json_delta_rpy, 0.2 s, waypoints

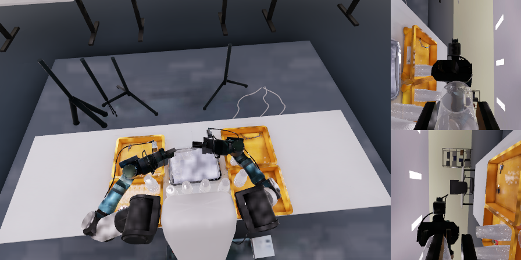R 394 -11 291, 23 97 -2, 1 -2 -100, 20. L 337 110 330, 42 -90 -12, 1 -13 99, 45. Camera -145 6 1334, 52 -2 -85, -9 -100 -2

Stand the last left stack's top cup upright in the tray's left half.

{"right": {"position": {"x": -18.2, "y": -9.5, "z": 21.7}, "rotation": {"roll": 6.9, "pitch": 2.3, "yaw": -0.7}, "grip": 0.42}, "left": {"position": {"x": 21.2, "y": 10.9, "z": 16.7}, "rotation": {"roll": -7.4, "pitch": -0.5, "yaw": 8.7}, "grip": 0.90}}
